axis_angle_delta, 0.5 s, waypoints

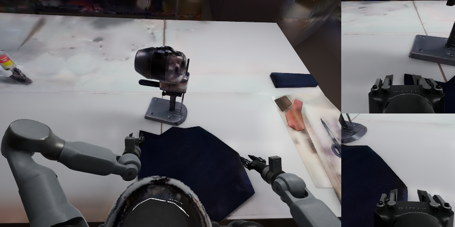R 375 -444 69, 70 11 -71, 16 -99 -1, 47. L 512 133 72, 83 1 -56, 2 -100 0, 47. Camera 2 -4 972, 58 -5 -81, -2 -100 4

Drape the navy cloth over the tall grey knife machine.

right position: 0.4 0.7 -0.4; rotation: -0.19 0.15 -0.97 0.7; gripper: 4.6
left position: 1.0 -1.6 -0.6; rotation: 0.02 -0.20 0.98 1.4; gripper: 4.6
